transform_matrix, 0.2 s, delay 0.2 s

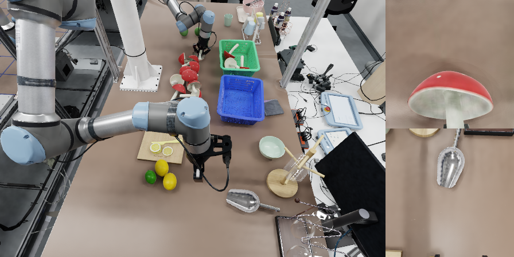R 434 -835 332, 10 -6 -99, -1 -100 5, 52. L 398 216 48, -16 2 -99, 98 -9 -16, 20. Camera 420 -1130 1011, -3 57 -82, 100 6 1
right matrix: 0.995 -0.014 0.095 0.434 -0.009 -0.998 -0.056 -0.835 0.096 0.055 -0.994 0.332; gripper: 0.052
left matrix: 0.093 0.982 -0.164 0.398 0.996 -0.092 0.016 0.216 0.001 -0.164 -0.986 0.048; gripper: 0.020

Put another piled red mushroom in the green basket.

right matrix: 0.995 -0.015 0.095 0.434 -0.010 -0.998 -0.055 -0.835 0.096 0.054 -0.994 0.332
left matrix: 0.094 0.982 -0.163 0.406 0.996 -0.092 0.022 0.217 0.006 -0.165 -0.986 0.076; gripper: 0.000
